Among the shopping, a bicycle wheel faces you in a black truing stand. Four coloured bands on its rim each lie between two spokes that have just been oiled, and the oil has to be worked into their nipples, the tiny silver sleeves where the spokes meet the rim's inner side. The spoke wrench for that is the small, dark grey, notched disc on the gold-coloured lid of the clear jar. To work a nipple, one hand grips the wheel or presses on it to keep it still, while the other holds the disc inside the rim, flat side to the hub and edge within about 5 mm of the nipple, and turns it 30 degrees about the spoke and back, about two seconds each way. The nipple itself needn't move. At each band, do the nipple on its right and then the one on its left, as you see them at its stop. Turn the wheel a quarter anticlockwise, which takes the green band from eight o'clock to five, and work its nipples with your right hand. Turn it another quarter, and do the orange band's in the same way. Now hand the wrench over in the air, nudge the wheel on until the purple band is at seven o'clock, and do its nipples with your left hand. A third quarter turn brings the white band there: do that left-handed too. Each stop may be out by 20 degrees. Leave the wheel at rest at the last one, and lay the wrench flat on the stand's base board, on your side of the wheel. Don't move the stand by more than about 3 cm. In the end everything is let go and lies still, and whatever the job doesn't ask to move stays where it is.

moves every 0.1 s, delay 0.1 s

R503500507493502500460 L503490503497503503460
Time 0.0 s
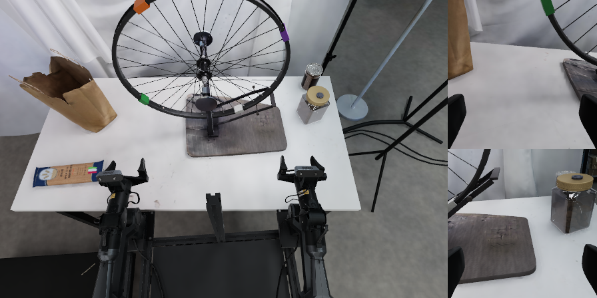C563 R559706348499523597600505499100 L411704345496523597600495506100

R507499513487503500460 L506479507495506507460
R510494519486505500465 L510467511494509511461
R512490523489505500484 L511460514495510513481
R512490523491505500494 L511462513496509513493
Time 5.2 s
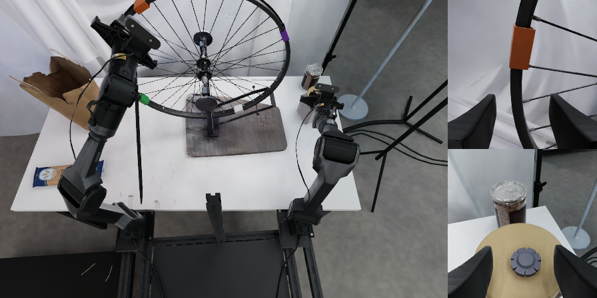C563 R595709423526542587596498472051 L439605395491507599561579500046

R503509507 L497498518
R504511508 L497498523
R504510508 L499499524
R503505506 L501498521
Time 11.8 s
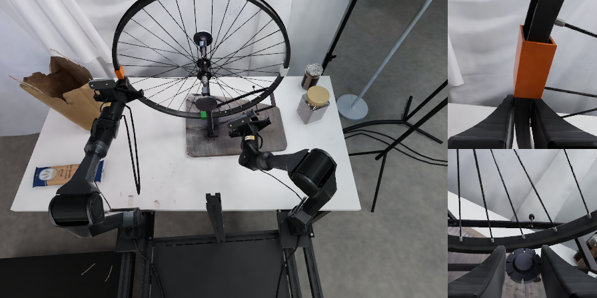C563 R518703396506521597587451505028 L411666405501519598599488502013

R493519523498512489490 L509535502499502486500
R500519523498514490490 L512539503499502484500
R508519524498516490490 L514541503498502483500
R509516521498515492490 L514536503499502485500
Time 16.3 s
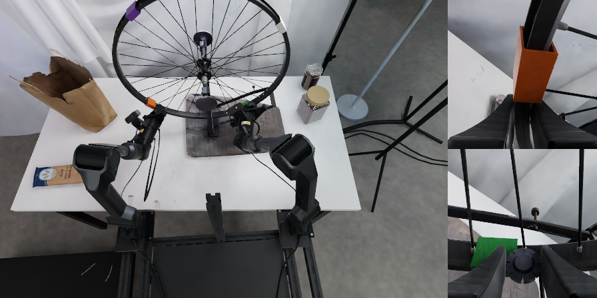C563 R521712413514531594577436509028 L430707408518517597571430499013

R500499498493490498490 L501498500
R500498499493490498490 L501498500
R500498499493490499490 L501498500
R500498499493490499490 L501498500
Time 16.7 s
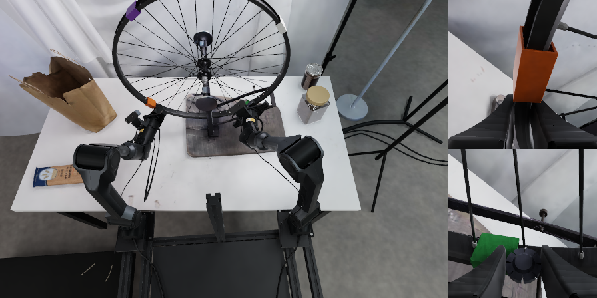C563 R521712413505538592574437522028 L430707408518516597571430499013

R500498499493490499490 L501498501
R500498499493490498490 L501498500
R500498499493490498490
R500498499493490499490 L501498500
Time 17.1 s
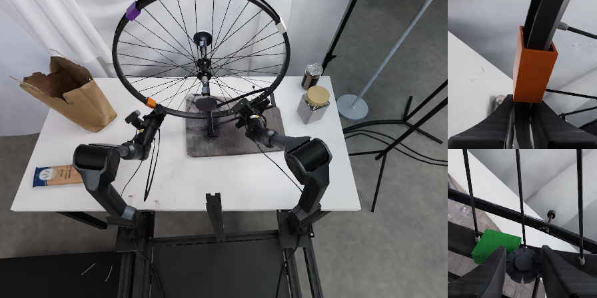C563 R521712412496545589571438535028 L429707408518516597571430499013

R500498499493490499490 L501498500
R500498499494491499490 L501498500
R500498499494492499490 L501498500
R500498499495494500490 L501498500
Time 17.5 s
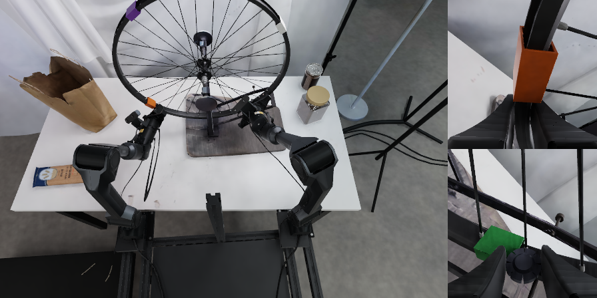C563 R521712412488552585565440546028 L429707408518516597571430499013

R500497499496495501490 L501498500
R499497499499498501490
R498497498501501501490
R498498498503504501490
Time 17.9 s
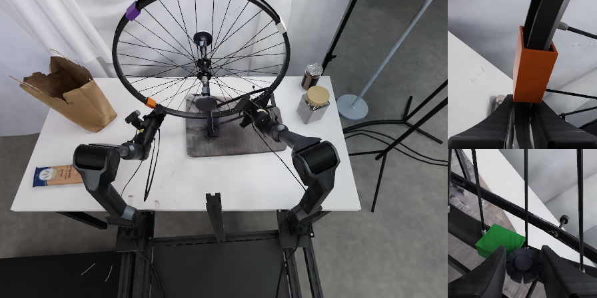C563 R521712412485554583564441549028 L429707408518516597571430499013

R498498498505506501490 L501498500
R498499498506507502490 L501498500
R497501498507508501490 L501498500
R498502499507508501490 L501498500
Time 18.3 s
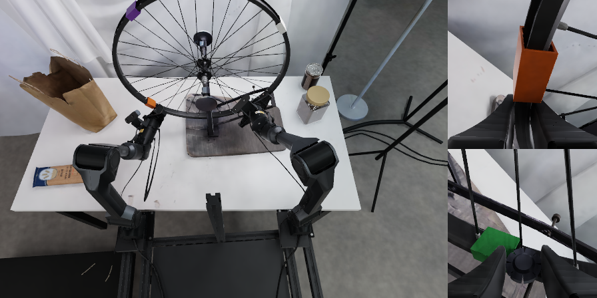C563 R522711412492548587569439540028 L429707408518516597572430499013

R498502499507508501490
R498501498507508501490 L501498500
R498501498507508501490
R498501498507509501490 L501498500
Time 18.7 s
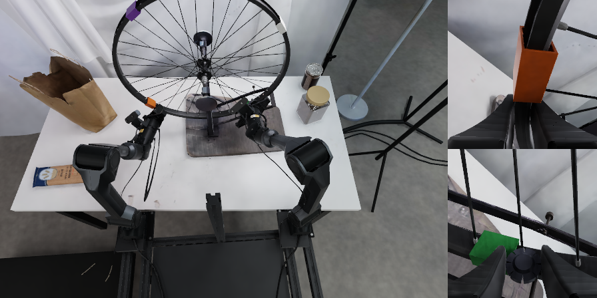C563 R521712413500541591572437529028 L429707408518516597572430499013

R499502498507509501490 L501498500
R500502498506509502490 L501498500
R500501498506509502490 L501498500
R499501498507509502490 L501498500
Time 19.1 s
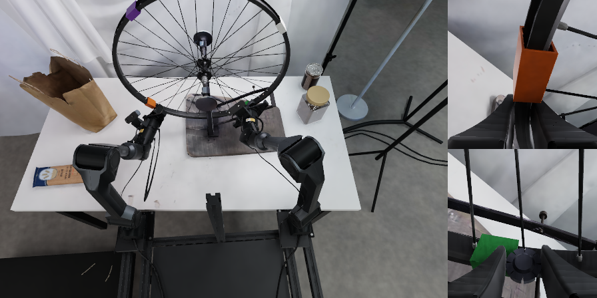C563 R521712412508534594574435517028 L429707408518516597572430499013

R499500499507510502490 L501498501
R498499500508510502490
R499499500508509502490 L501498500
R499499499507509502490
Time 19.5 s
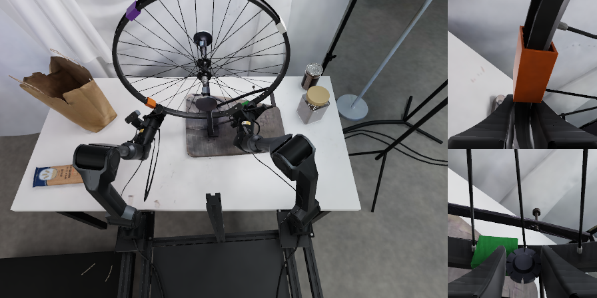C563 R521712413517527595576435505028 L429707408518516597572430499013

R499499499507508502490
R499499499505507502490
R499499499504505502490
R493501495502503505490 L501498500
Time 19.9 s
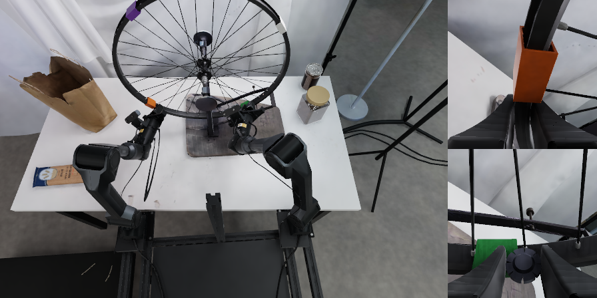C563 R521713413524521595576435495028 L429707408518516597572430499013

R488503490501501508490 L501498500
R484506490500500509490
R483508492500499508490
R485508495499500506490 L501498501
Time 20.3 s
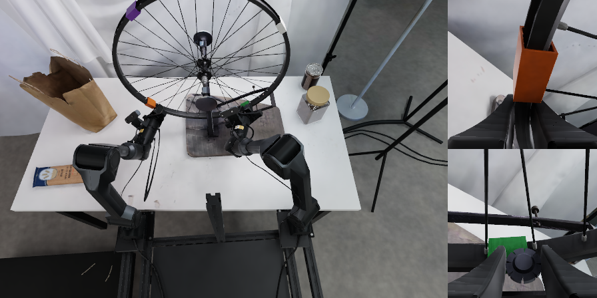C563 R517714410523523595581441495028 L429707408518516597572430499013

R489505498499500505490 L501498500
R491504500500500505490
R492505502500499505490
R491507503499499505490 L501498500
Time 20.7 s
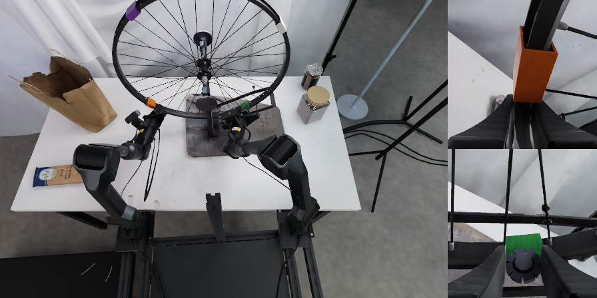C563 R515716410522524594583445494028 L429707408518516597572430499013

R490507504499498505490 L501498501
R490506504499498505490
R492504504500499504490
R494502503 L501498500
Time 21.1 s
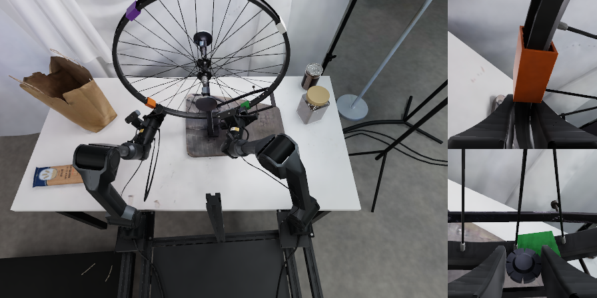C563 R513718411521526594585448496028 L429707408518516597572430499013

R495500502 L501498500
R496500501 L501498501
R497499501 L501498501
R497499501 L501498500
R497499500
R497499500 L501498500
R497500500 L501498500
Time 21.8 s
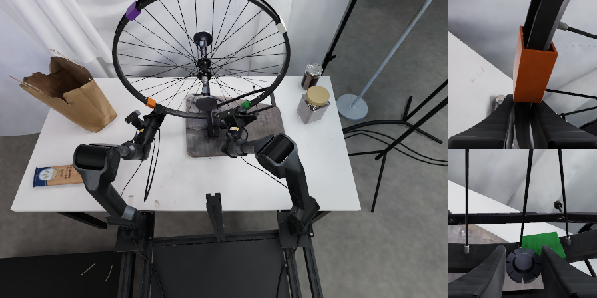C563 R512718411520526594586449495028 L429707408518516597572430499013

R498500500
L501498500
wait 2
L501498500
R500501500498498500490 L501498501
R500502501498497500490 L501498500
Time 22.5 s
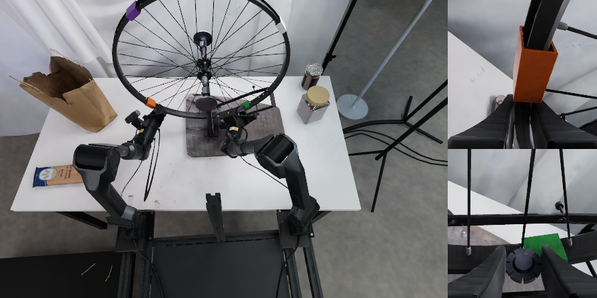C563 R511718411519526594586450496028 L429707408518516597572430499013

R501501501497494500490 L501498500
R504499500496493499490 L501498500
R505497500495492499490
R505496500495492499490 L501498500
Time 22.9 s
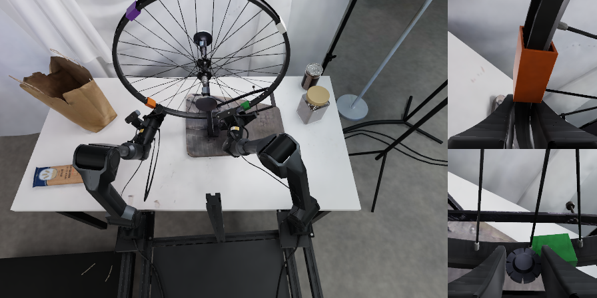C563 R511719411512531594586450506028 L429707408518516597572430499013

R504496500495491499490 L501498500
R504497499495491498490 L501498501
R504497499495490498490
R505497499495490498490 L501498500
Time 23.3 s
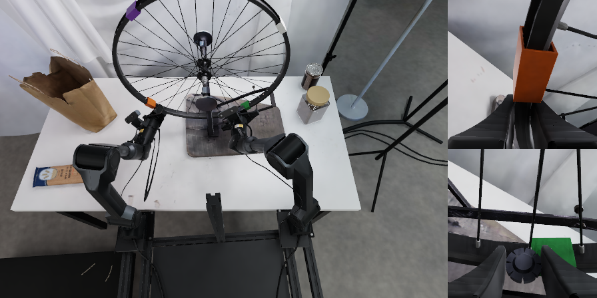C563 R511719411502537593585450518028 L429707408518516597572430499013

R505497499495490498490
R504497499495491498490
R504497499495491499490
R504497499495491499490
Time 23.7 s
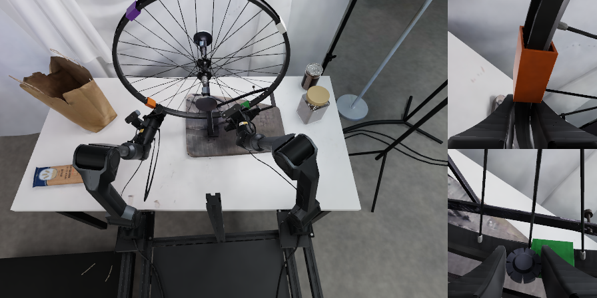C563 R511719411493542590582451530028 L429707408518516597572430499013

R504498499495490498490 L501498500
R504498499495491499490 L501498500
R505497499495491499490 L501498501
R505497500495491499490 L501498500
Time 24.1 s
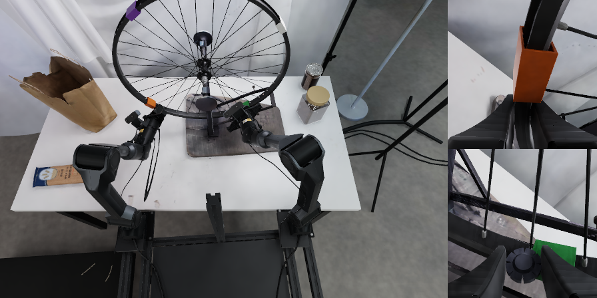C563 R511719411483548586577452542028 L429707408518516597572430499013

R505497500495492500490 L501498500
R505497501496493500490
R505497501497495501490
R505497501498497501490 L501498501
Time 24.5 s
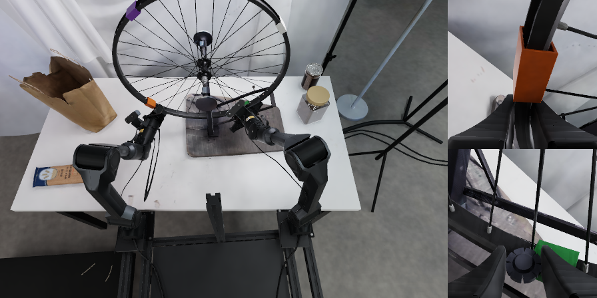C563 R511719410475552581571453552028 L429707408518516597572430499013

R504497501
R503497501501503501490 L501498500
R503497500503506501490 L501498500
R503497500504508501490
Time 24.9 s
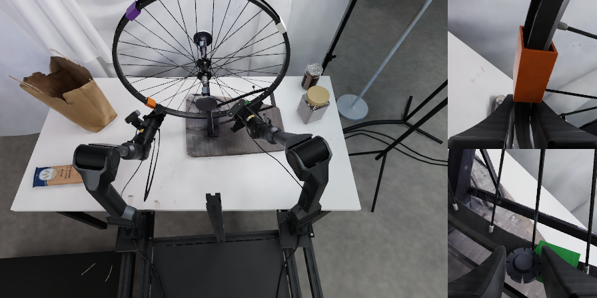C563 R511719410474553581571454553028 L429707408518516597572430499013

R503498500505510501490 L501498500
R503500500505511501490 L501498500
R504501500506512501490
R505501500506512500490 L501498501
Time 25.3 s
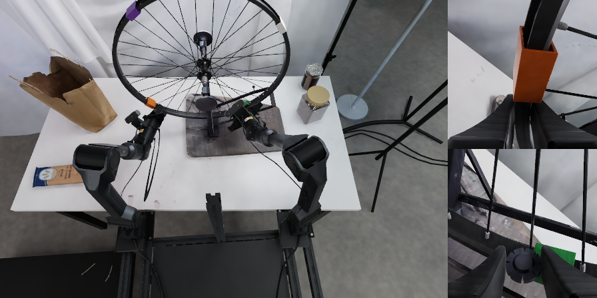C563 R510718411482547586577452543028 L429707408518516597572430499013

R505501500506512500490 L501498501
R505501500505512500490
R505501500505512500490
R505500500506512500490
